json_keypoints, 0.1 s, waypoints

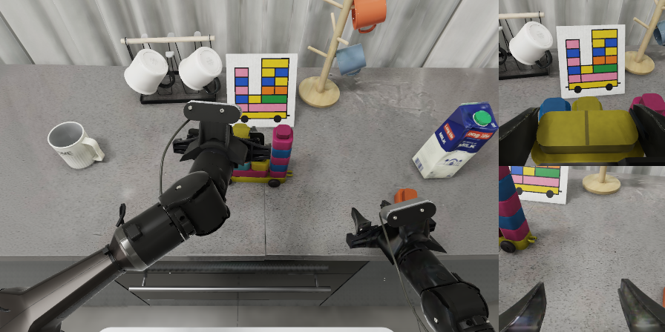R 263 -244 135, 88 17 -44, 20 -98 2, 64. L 364 33 249, 89 -12 -44, -11 -99 6, 70. Camera -3 5 697, 55 -1 -84, 0 -100 1
{"right": {"points": [157.2, -263.9, 188.2, 254.5, -202.6, 134.1, 271.1, -284.5, 135.6]}, "left": {"points": [257.3, 47.6, 302.5, 359.1, -12.0, 252.1, 368.7, 77.8, 246.5]}}

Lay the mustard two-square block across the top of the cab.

{"right": {"points": [157.3, -263.4, 188.6, 253.6, -201.4, 133.2, 270.7, -284.0, 134.7]}, "left": {"points": [271.2, 45.7, 294.0, 378.7, 16.3, 243.2, 381.0, 65.5, 243.4]}}
